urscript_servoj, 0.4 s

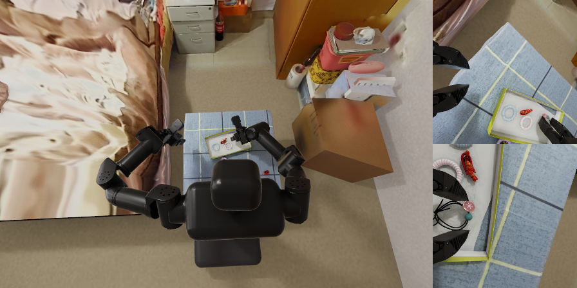R joints -40 -20 53 -71 -72 60 -33, 478 -96 31, 29 10 -95, 35 -94 1, 49. L joints -45 67 -63 -109 47 50 -20, 437 259 154, 27 -35 -90, -81 -59 0, 27. Camera -38 59 1440, 32 -1 -95, -5 -100 -1
servoj([-0.6898, -0.3462, 0.9246, -1.2404, -1.2567, 1.0449, -0.5794]) # right
rq_move(122) # right
servoj([-0.7934, 1.1636, -1.1028, -1.9077, 0.8199, 0.8768, -0.3509]) # left
rq_move(182) # left

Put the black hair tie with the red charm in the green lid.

servoj([-0.6939, -0.3290, 0.9491, -1.1942, -1.2209, 1.0101, -0.5331]) # right
rq_move(154) # right
rq_move(180) # left
